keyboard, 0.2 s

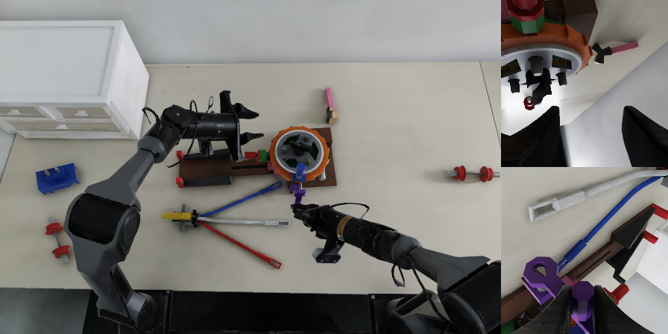R 85 889 240, -63 62 46, -71 -70 -4, 14. L -23 803 427, 74 60 30, -21 -22 95, 43. Camera 989, -4 93 37, 100 4 0

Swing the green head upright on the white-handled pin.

R> x14 L> a4 f25 s8 k3 e2
